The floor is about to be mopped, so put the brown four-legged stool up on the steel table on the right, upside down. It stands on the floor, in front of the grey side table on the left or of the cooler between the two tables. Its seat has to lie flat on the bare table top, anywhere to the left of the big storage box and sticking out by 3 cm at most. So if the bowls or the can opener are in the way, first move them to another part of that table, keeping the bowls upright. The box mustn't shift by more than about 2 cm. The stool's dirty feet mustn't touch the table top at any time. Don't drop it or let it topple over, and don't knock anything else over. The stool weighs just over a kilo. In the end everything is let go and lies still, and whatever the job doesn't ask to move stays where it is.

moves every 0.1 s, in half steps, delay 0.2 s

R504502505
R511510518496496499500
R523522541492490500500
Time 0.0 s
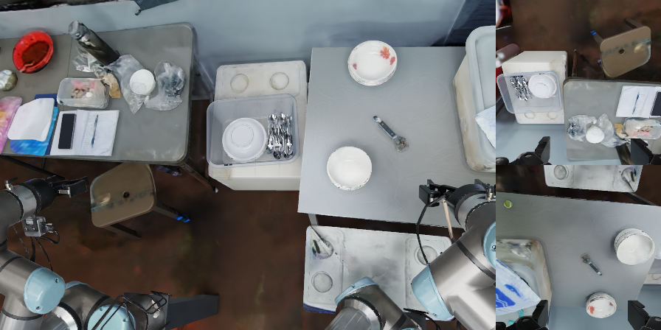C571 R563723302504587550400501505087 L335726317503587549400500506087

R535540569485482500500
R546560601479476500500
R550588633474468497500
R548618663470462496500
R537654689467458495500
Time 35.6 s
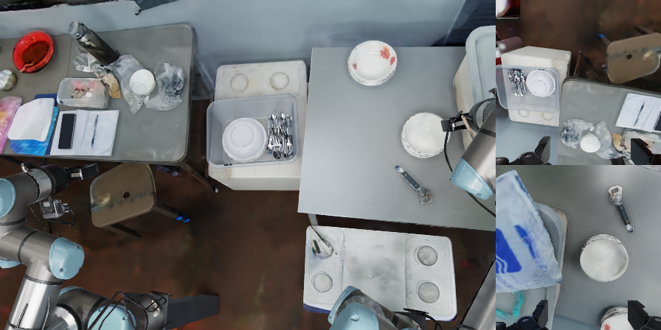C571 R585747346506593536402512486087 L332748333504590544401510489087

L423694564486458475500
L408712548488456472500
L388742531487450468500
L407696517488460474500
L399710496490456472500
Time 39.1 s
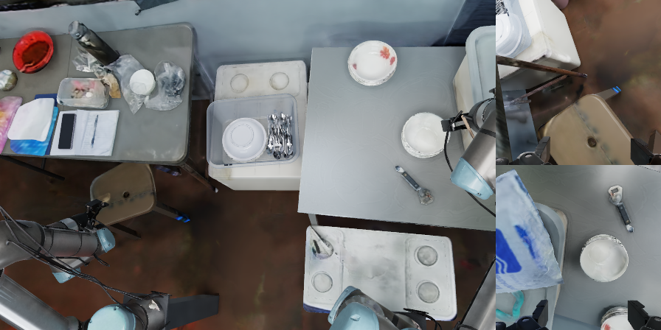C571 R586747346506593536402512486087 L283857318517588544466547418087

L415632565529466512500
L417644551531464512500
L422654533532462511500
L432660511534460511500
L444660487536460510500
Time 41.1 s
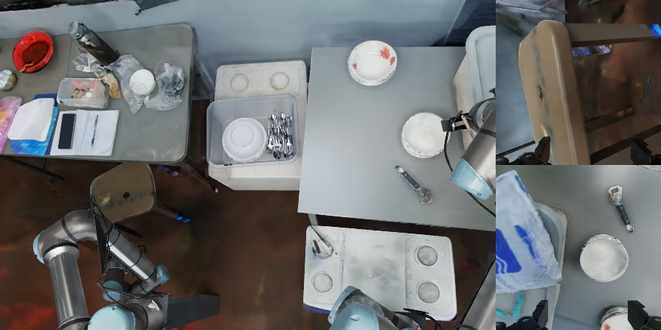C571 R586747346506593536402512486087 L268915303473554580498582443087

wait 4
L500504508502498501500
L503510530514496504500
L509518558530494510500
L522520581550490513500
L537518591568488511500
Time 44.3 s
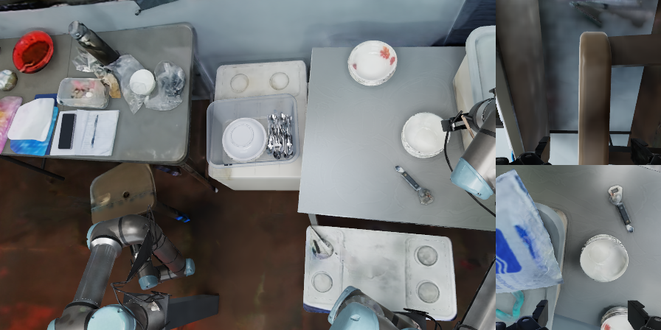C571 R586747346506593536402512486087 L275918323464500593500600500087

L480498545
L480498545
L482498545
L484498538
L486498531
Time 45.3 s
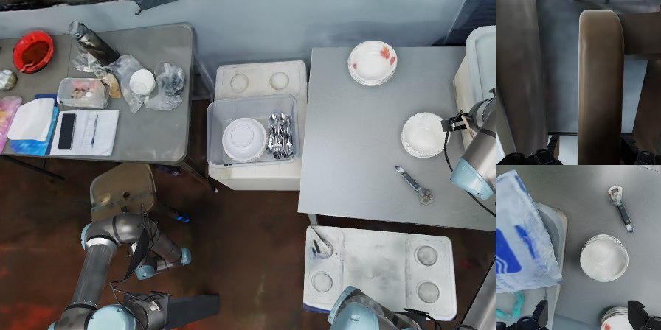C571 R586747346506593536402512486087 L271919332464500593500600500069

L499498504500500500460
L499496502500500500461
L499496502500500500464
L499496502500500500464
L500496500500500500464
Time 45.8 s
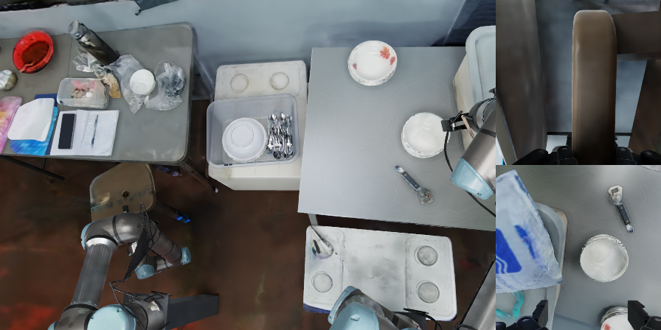C571 R586747346506593536402512486087 L271919333464501593500600500036

hold
hold
hold
hold
L500488500
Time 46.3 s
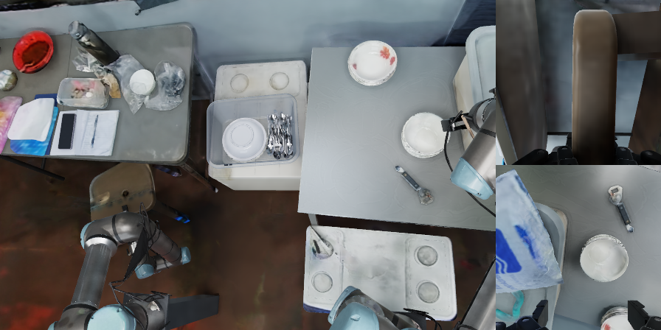C571 R586747346506593536402512486087 L271918333464501593500600499036

L500478500
L500450500
L500426500
L500434500
L500450500
L500470500
L500484500
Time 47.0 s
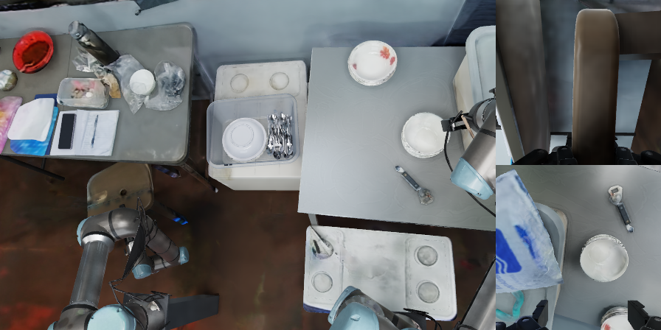C571 R586747346506593536402512486087 L271910333464501593500600499037

L498494501
hold
L498504501
L500506500
L501506502
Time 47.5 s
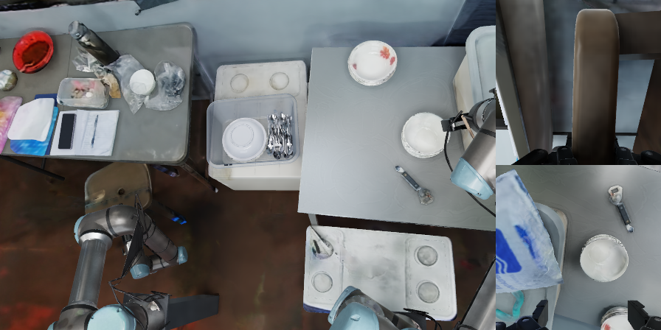C571 R586747346506593536402512486087 L271907333464500593500600500037

L501506502
L502506499
L501506498
hold
hold
hold
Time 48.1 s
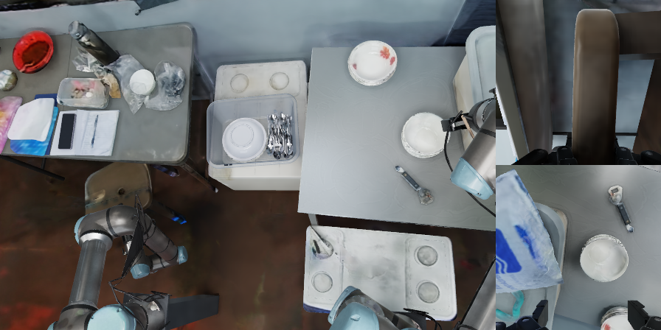C571 R586747346506593536402512486087 L271908333464501593500600500037

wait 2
L492492500498498499490
L484488501
L465474500490494495490
L446462499483490491490
L424446495473486485490
L408434493465484479490
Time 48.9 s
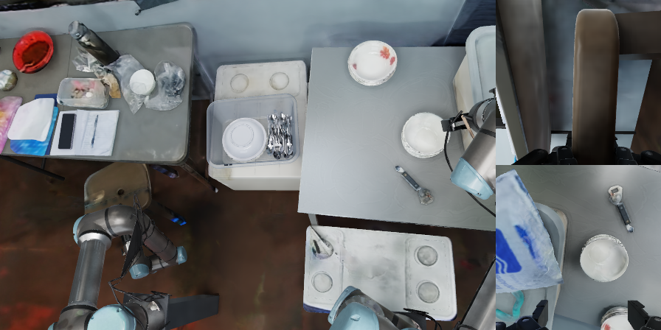C571 R586747346506593536402512486087 L269907333462504593501600497037

L395426489457480475490
L387420485454480472490
L386420479451478468490
L389420476449478467490
L392424473448476465490
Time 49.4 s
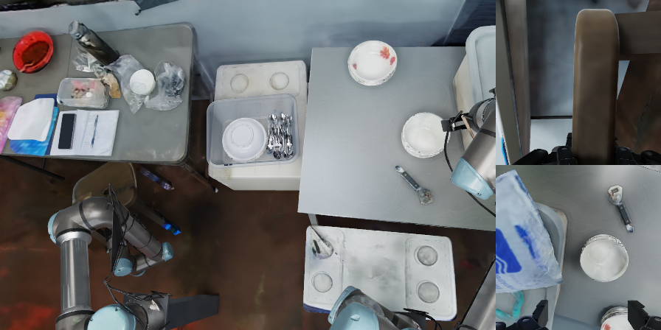C571 R586747346506593536402512486087 L254897332456527586514596477037

L396426472448476465490
L400430471448476463490
L404432470449476463490
L408432471449474463490
L412434471451474462490
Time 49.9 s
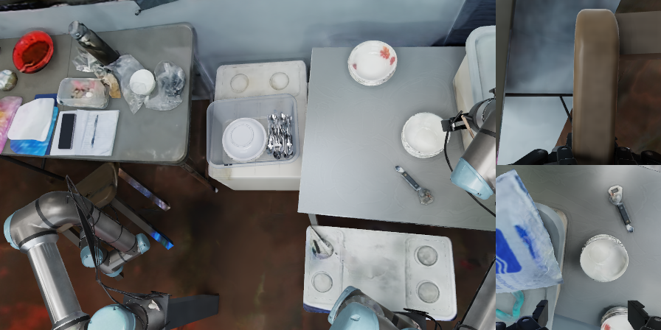C571 R586747346506593536402512486087 L237886329454559566537580454037

L419434472453474462490
L425434472455474461490
L432436474457474460490
L437436477457474460490
L442438481459474460490
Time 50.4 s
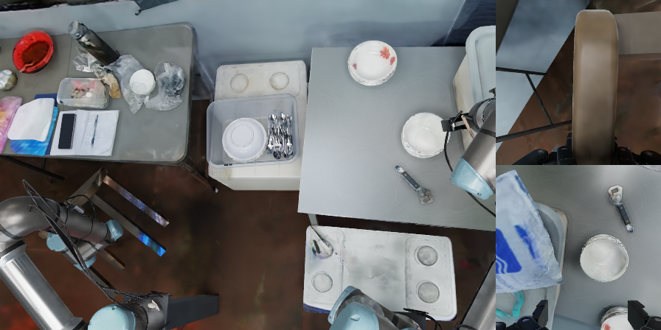C571 R586747346506593536402512486087 L226878325460580546556560443036

L447436484461472459490
L454436486462470457490
L461434488464470454490
L474430489468468453490
L486424489469466451490
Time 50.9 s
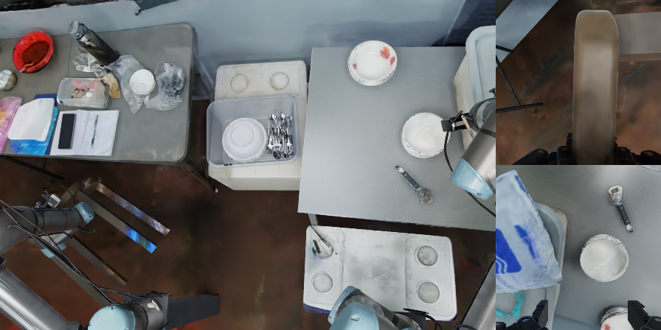C571 R586747346506593536402512486087 L218869323475594522575534443036

L504416486469466451490
L521410486471464450490
L548400478473464450490
L567392474473462450490
L594382466475462451490
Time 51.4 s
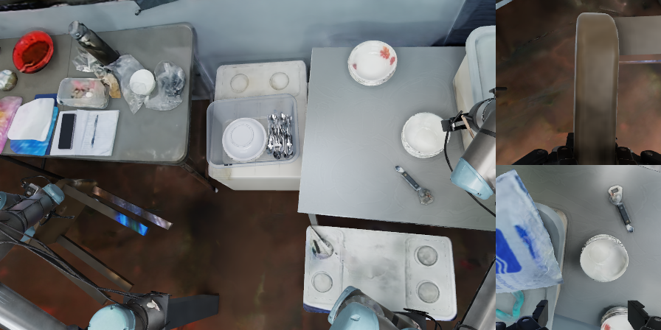C571 R586747346506593536402512486087 L218859321497600504589504454036

L616376462475460451490
L634372461478462452490
L607400468484470465490
L617400472486472467490
L623402472489472468490
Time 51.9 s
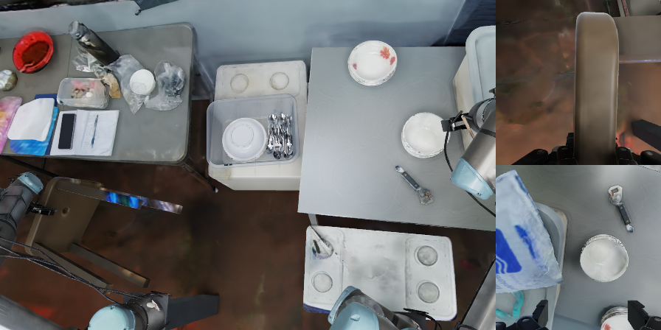C571 R586747346506593536402512486087 L233842316522597494593477473036

L640396473488470466490
L613416479492476473490
L622412483492476473490
L629408485492476473490
L645400491494474473490
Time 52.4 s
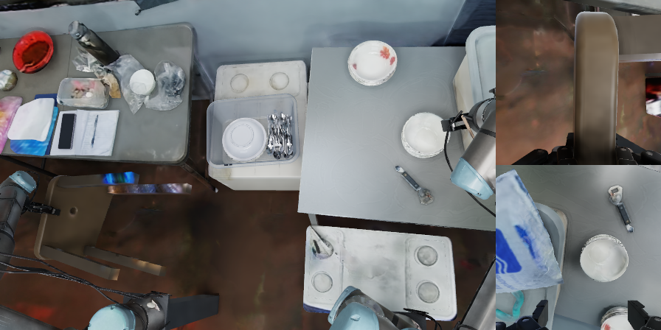C571 R586747346506593536402512486087 L250828313538592493591462487037

L617418493496478478490
L624414497498478478490
L628410504500476477490
L642398508501474475490
L655390515502472472490
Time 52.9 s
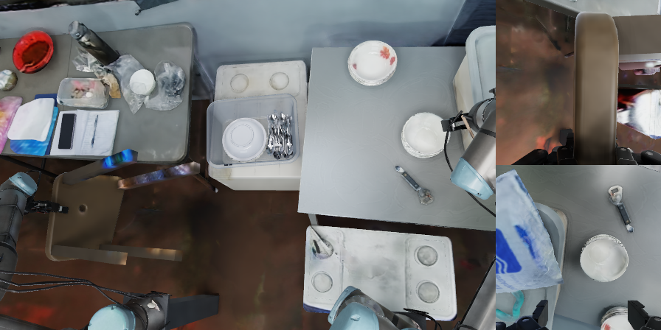C571 R586747346506593536402512486087 L269815312549587496587451499037

L621412515502478479490
L624410518504478478490
L628408523506478477490
L642398529507478475490
L614418525506482479490
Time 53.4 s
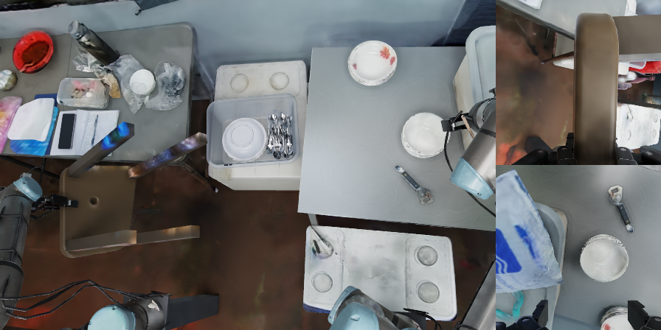C571 R586747346506593536402512486087 L288801315559581504580441508037

L619412530508482477490
L624408532510480476490
L637398541511480472490
L647390547512478469490
L617412537510484476490
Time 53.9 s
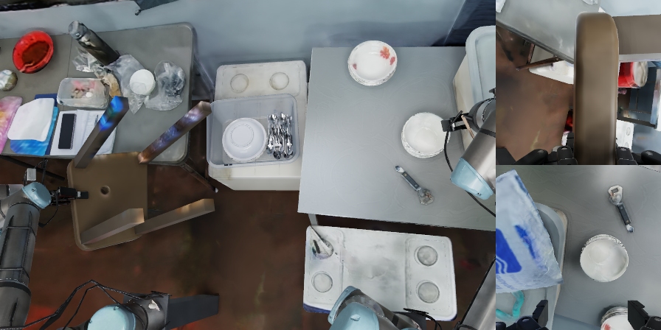C571 R586747346506593536402512486087 L307788319567573514572432513037

L620410540511484474490
L623408543511484472490
L636398550512484469490
L609416539509488474490
L616412541511490472490
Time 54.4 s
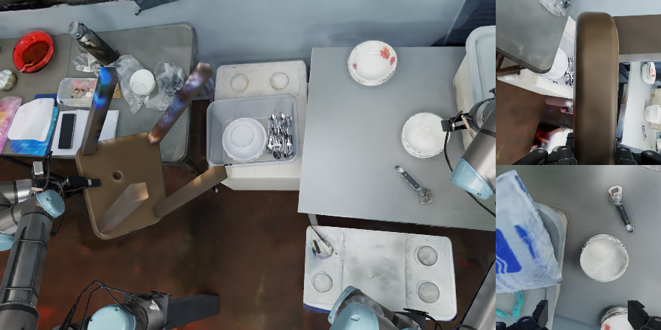C571 R586747346506593536402512486087 L326774326574563525561422515037

L622406539512492469490
L636396544513492465490
L610414534511494472490
L613410531510496470490
L617408528510498470490
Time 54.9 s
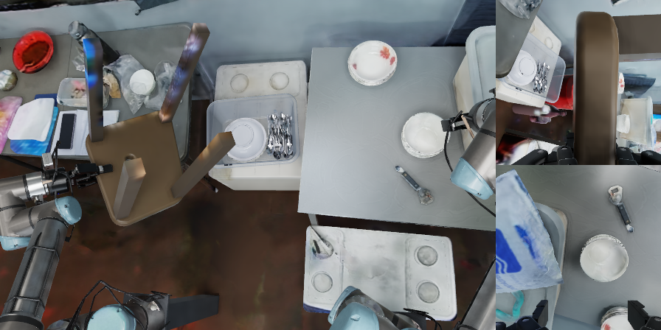C571 R586747346506593536402512486087 L344761333581549532548413514037

L625404528509500468490
L631400528511502466490
L628404523511504466490
L621410521511504466490
L605422515510504470490
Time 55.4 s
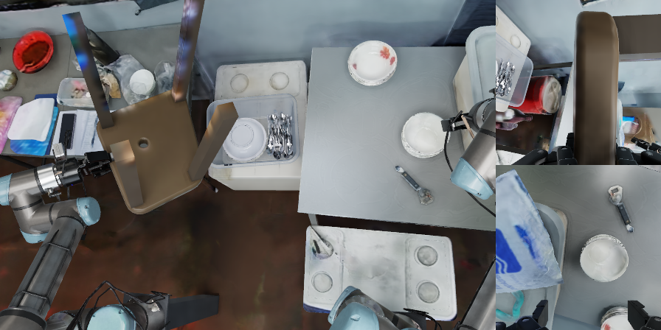C571 R586747346506593536402512486087 L362747339587535536534406509037

L589432513509504472490
L569448509508504479490
L552460508506504484490
L535474504503504489490
L521484502502502493490
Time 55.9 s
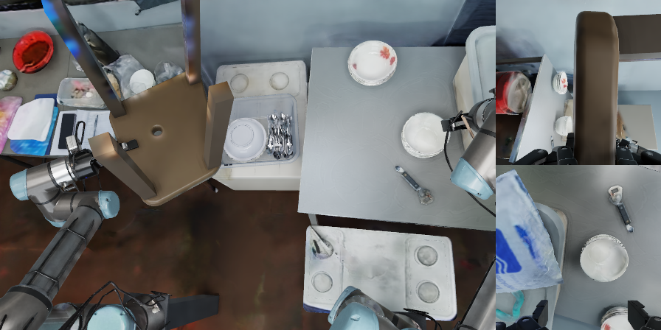C571 R586747346506593536402512486087 L375737341591520536520402504037

L511490501
L506494500
L502496499
hold
hold
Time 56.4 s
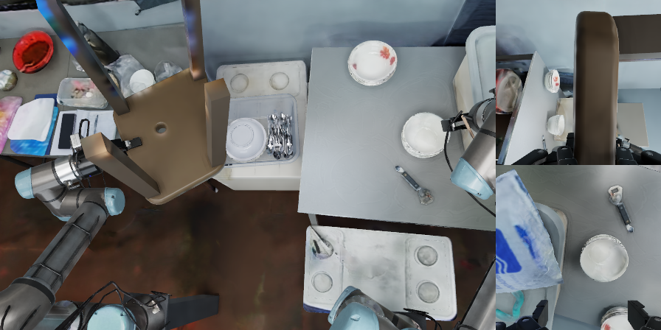C571 R586747346506593536402512486087 L378735341592517535518402503037

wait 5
L504502507
L517506524500502500490
L540514551501506498490
L570526582501510496490
L603542609502514493490
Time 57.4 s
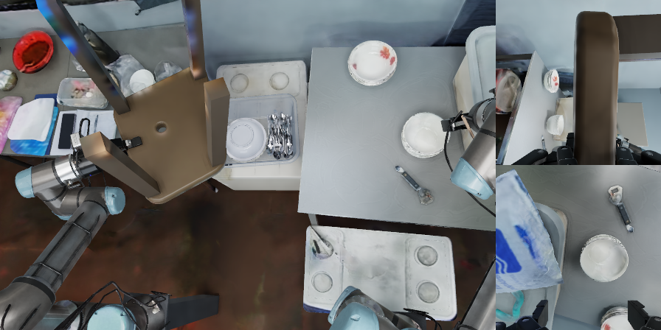C571 R586747346506593536402512486087 L379735343592517534517402503037

L638564630502518493490
L673590643502520491490
L707622646503524489490
L669604609502518491490
L691628596501520489490
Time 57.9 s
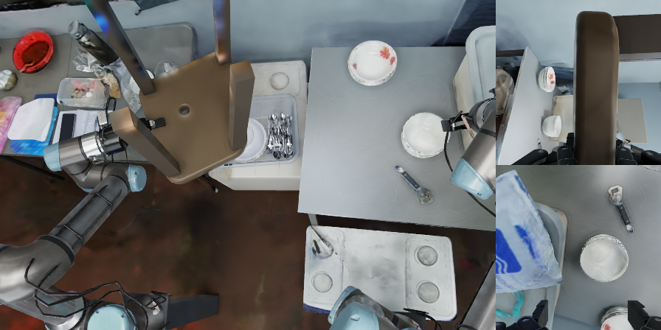C571 R586747346506593536402512486087 L398744361595514527514401501037

L710656578500522487490
L671628556501518489490
L694660543501520489490
L708684520500522487490
L667652509499518490490
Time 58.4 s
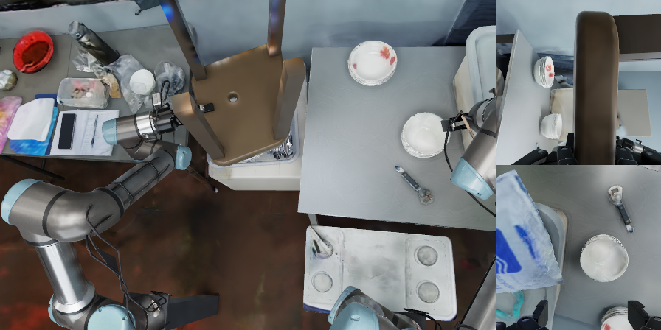C571 R586747346506593536402512486087 L426763374598508516508400499037

L682678488499520488490
L684692467499522488490
L645656468499516490490
L647670448499518488490
L635670435497518488490
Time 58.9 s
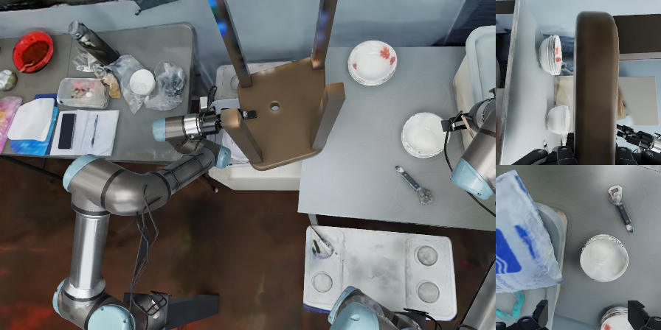C571 R586747346506593536402512486087 L454790374600502505502400499037

L629668427497518488490
L610654426497516490490
L582620438498512492490
L552580458498508494490
L530546475
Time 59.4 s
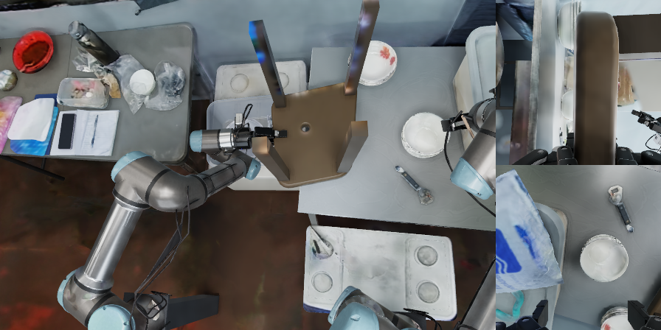C571 R586747346506593536402512486087 L472813364600497496497400500037

L515524487
L508512493
L503506497
hold
hold
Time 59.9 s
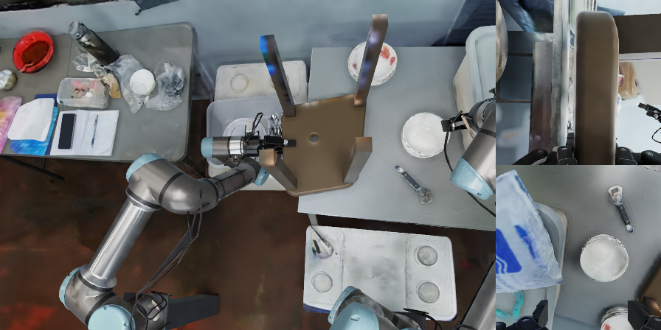C571 R586747346506593536402512486087 L476819361600495494495400501037

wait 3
L500506500
L500512500
L500514500
L500518500
L501512502500500500529
L501508502500500500529
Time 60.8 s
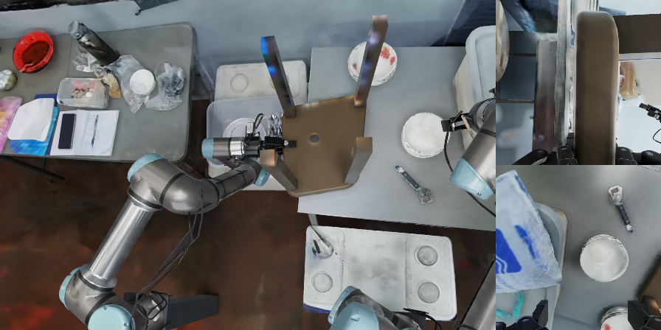C571 R586747346506593536402512486087 L476821361600495494495400501037

L500504500500500500529
L500502500500500500529
L500504500500500500522
L500504500501500502507
hold
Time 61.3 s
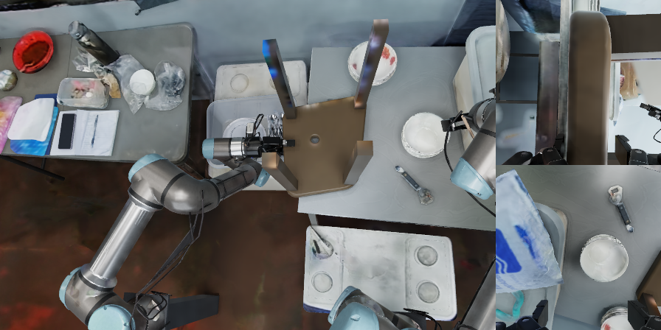C571 R586747346506593536402512486087 L476821361600495494495400500065

L500504500
hold
hold
hold
hold
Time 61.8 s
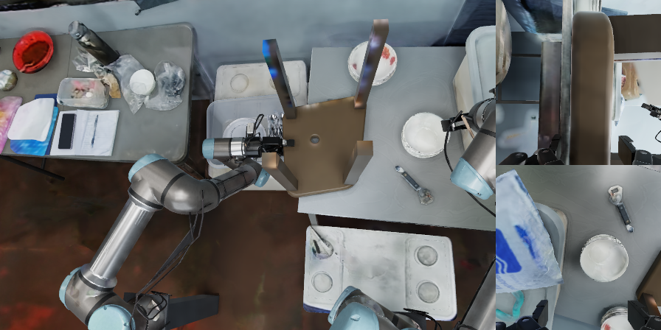C571 R586747346506593536402512486087 L476822361600496494496400500066

L500496500
L500500500499500498522
L500504500499500498522
L490506507500496500522
L479508514501492502521
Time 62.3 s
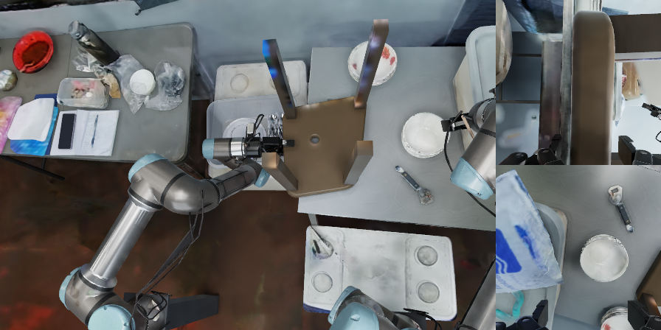C571 R586747346506593536402512486087 L476822361600495494495400500066

L468510520499488504507
L461508524499486504500
L461502524499486504500
L462502526499484504500
L460502526499484504500
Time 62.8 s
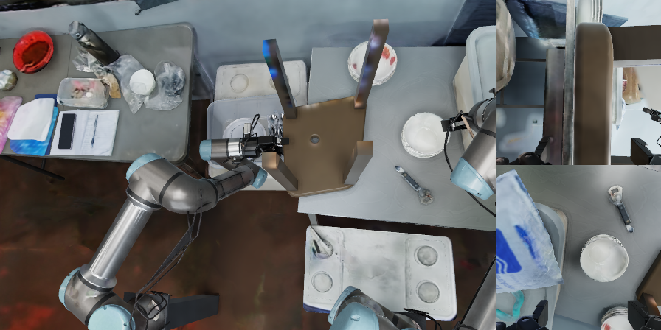C571 R586747346506593536402512486087 L472823363600497499497400500087

L458502527501484504500
L456502528501484504500
L460500526501484504500
L464476519499488511500
L468452511499492519500
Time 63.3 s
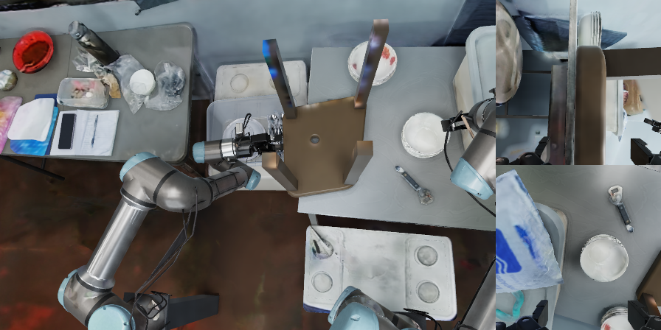C571 R586747346506593536402512486087 L466823367600499507499400500087

L490424507497496526500
L510404505497498532500
L526422503497498526500
L540444501499500519500
L545470497499500511500
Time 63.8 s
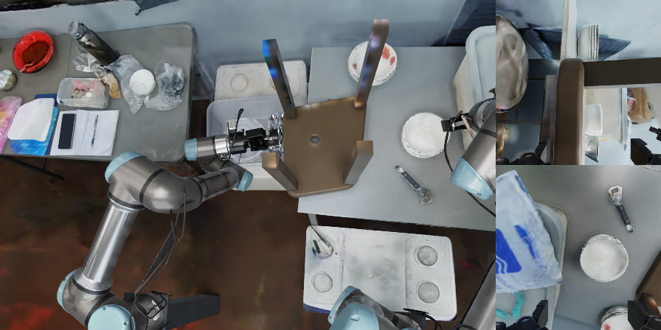C571 R586747346506593536402512486087 L465812369599512510512401501087

L548486499
L549494498
L551498497
L552498499
L543500498
